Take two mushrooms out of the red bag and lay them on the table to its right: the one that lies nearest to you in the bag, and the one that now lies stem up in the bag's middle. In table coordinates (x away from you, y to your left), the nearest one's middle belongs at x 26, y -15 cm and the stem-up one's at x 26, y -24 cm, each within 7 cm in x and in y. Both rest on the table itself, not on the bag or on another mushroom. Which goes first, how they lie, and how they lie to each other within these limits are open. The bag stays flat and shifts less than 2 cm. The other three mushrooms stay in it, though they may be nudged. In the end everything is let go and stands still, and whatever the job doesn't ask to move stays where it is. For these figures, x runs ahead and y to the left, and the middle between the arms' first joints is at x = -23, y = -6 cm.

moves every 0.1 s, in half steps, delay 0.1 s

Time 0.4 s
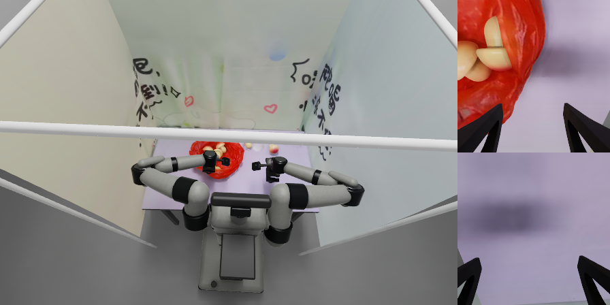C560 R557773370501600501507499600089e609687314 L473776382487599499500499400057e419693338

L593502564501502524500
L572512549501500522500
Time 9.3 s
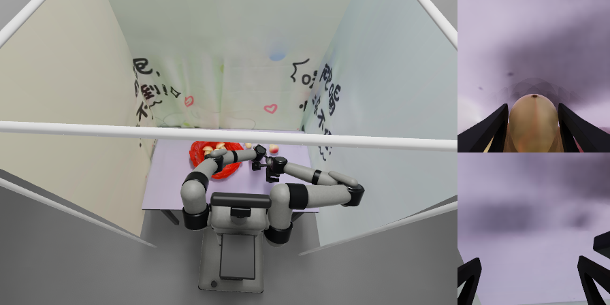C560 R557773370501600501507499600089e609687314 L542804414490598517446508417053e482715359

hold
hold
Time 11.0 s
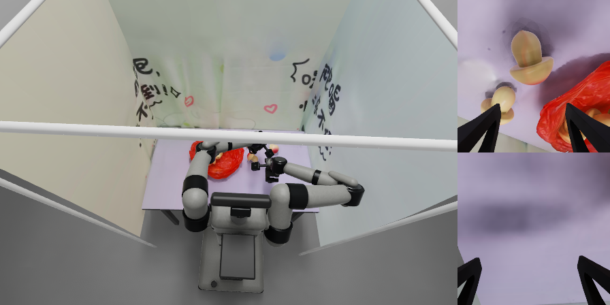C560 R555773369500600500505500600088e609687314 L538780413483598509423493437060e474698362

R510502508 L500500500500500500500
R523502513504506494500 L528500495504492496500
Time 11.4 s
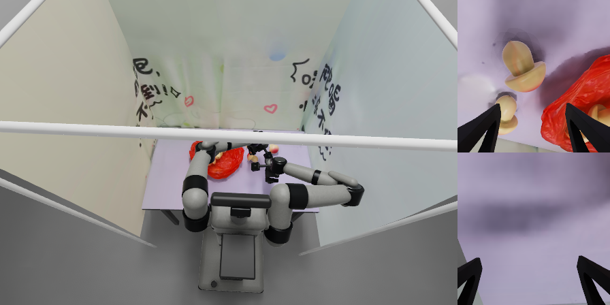C560 R556773369500600500506500600088e609687314 L538780412482598508419490443060e474698362

L502504496
L500504498
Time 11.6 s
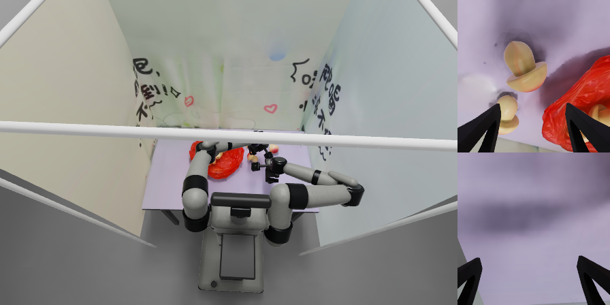C560 R556773369501600500506500600088e609687314 L538780412482598508419490443060e474698362

R510498494 L466500504496504502500
R521498485 L434496509494510506500
R544500468 L398496511491528516500
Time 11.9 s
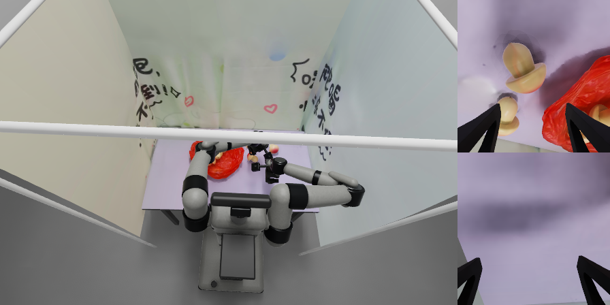C560 R556773368500600500506500600088e609686312 L537780411483598507417489446060e472698362

R560500457 L385492514489542527500
R572500450e494434422 L384492504485550531500
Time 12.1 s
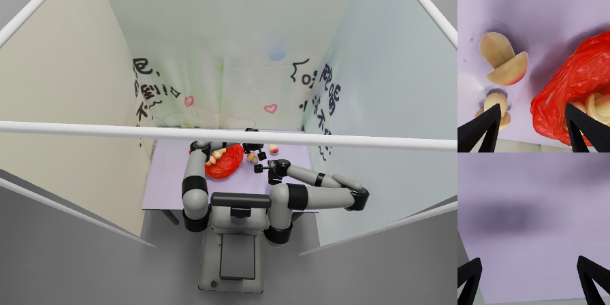C560 R561773365501600501506499600088e609683307 L528779412479598506411483457060e468695362

R576500454e486436423 L388492501485550531500
R579492480 L384494504487548531500e484464493
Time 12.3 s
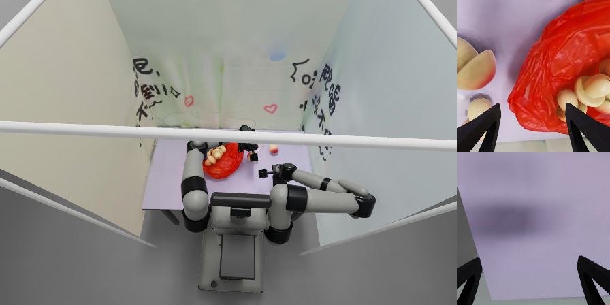C560 R566774358500600499505501600088e609677300 L519778411471596505407473476060e465693361

R576488502506502498500 L380498504487548531500e488466491
R554498499 L394504507489546527500
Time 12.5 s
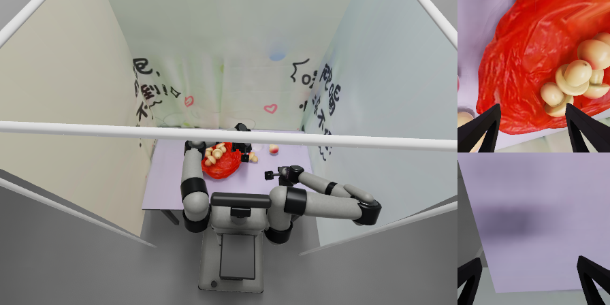C560 R573773357500600500505500600088e608673294 L508779411462592507407462495060e464690361

R540498498 L406510509489544525500
R518498501 L428524506493530518500
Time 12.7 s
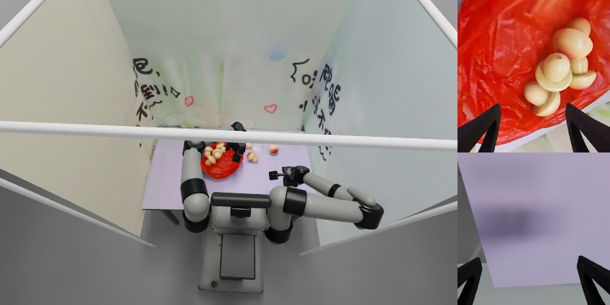C560 R578773357500600500506500600088e607671291 L499778411456589511412455512060e463689360

R508500500 L448532507495516512500
R504500502 L472526501496504506500
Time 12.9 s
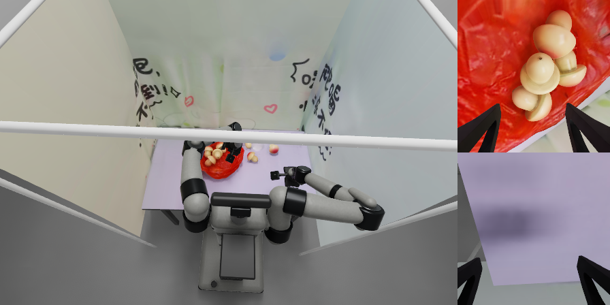C560 R579773357500600501506499600088e607671290 L494779412453587514415451520060e462689360

L484512501
L496502498
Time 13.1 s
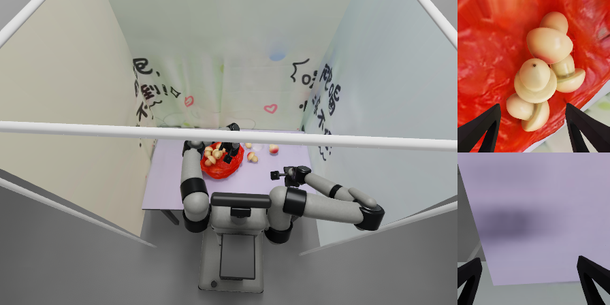C560 R579773357500600501506499600088e607671290 L491783412451586513417450522060e462691360

hold
L494500500
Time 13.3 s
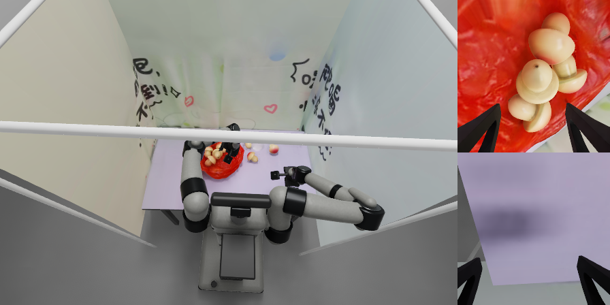C560 R579773357500600501506499600088e607671290 L491783412451586513417450523060e462691360

L494500500
L494500500
L496500500
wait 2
L488518503
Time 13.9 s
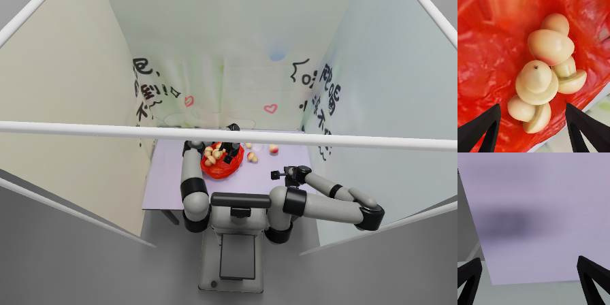C560 R580773357500600501506499600088e607671290 L491783412451586513417449523060e462691360

L476536503
L470550505
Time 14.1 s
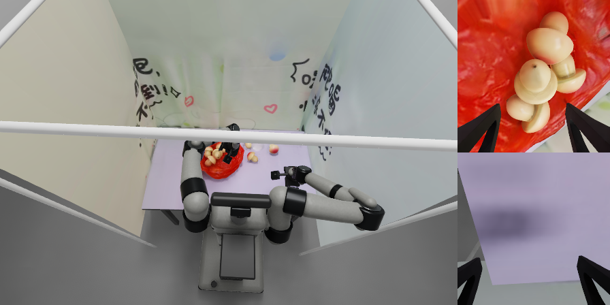C560 R580773357500600501506499600088e607671290 L490784413451586514417449523060e462692361

L470556499
L472552503
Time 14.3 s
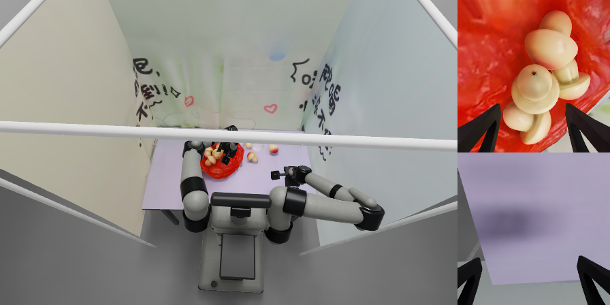C560 R580773357500600501506499600088e607671290 L487789414450586514417449523060e462694361

L476548503
L482540503
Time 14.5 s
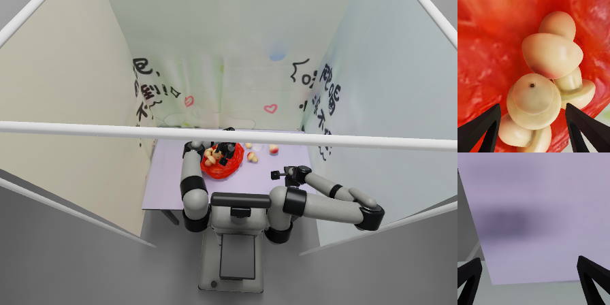C560 R580773357500600501506499600088e607671290 L484793414450586513417448522060e462697361

L492532498
L502516498
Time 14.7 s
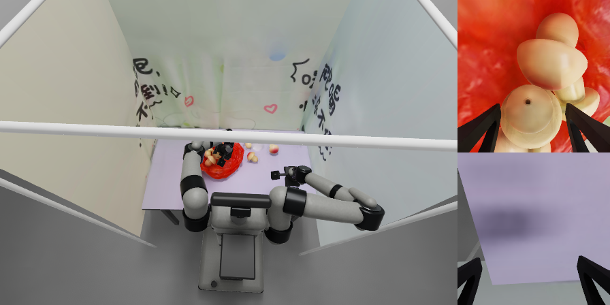C560 R580773357500600501506499600088e607671290 L481797415449585513418448522060e462699361

L506506498
L506502500
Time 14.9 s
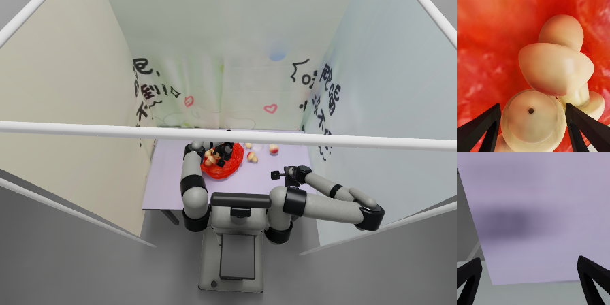C560 R580773357500600501506499600088e607671290 L481798414450585513418448522060e462700361

L506502500
L506500500
L506500500
L506500500
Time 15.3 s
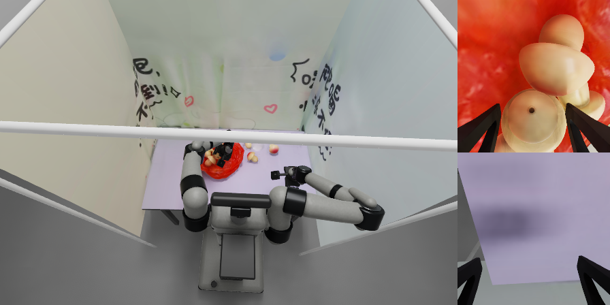C560 R580773357500600501506499600088e607671290 L481798414450586513417448522060e462700361

hold
hold
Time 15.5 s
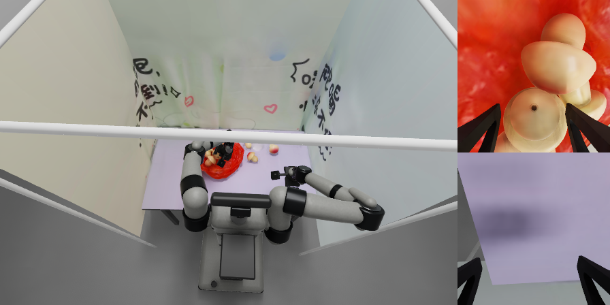C560 R580773357500600501506499600088e607671290 L481798414450586513417449523060e462700361

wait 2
L498500500500500500494
L498500500500500500494
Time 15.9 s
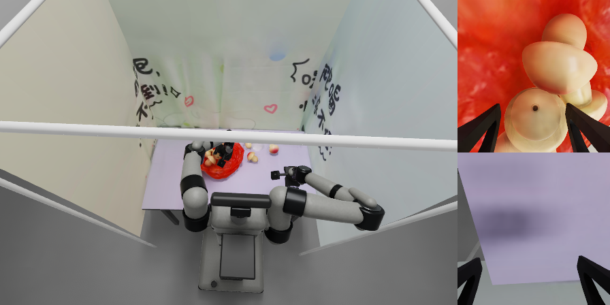C560 R580773357500600501506499600088e607671290 L482798414450586513417449523060e462700361

L498500500500500500488
L498500500500500500488
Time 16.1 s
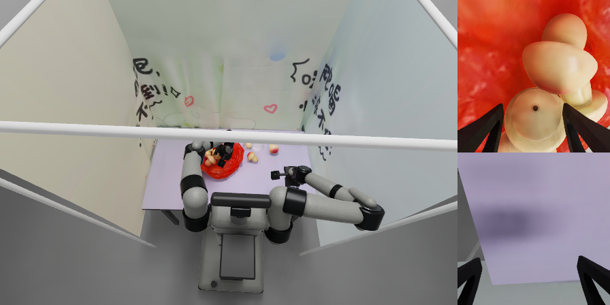C560 R580773357500600501506499600088e607671290 L482798414450586513417449523053e462700361

L498500500500500500488
L500500500500500500488
